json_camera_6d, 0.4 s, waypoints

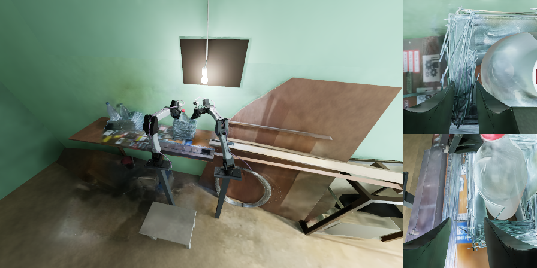R -94 -168 1241, -94 19 29, 20 -40 89, 41. L -256 -175 1314, 8 -2 100, 95 32 -7, 26. Camera 934, 0 -77 -63
{"right": {"position": [-0.094, -0.168, 1.241], "rotation": [-0.283, -0.897, -0.339, 0.198, -0.400, 0.895], "gripper": 0.041}, "left": {"position": [-0.256, -0.175, 1.314], "rotation": [0.313, -0.949, -0.047, 0.946, 0.316, -0.068], "gripper": 0.026}}

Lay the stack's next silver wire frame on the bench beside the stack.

{"right": {"position": [-0.094, -0.168, 1.241], "rotation": [-0.283, -0.897, -0.340, 0.199, -0.401, 0.894], "gripper": 0.042}, "left": {"position": [-0.256, -0.173, 1.316], "rotation": [0.308, -0.950, -0.046, 0.948, 0.311, -0.068], "gripper": 0.000}}
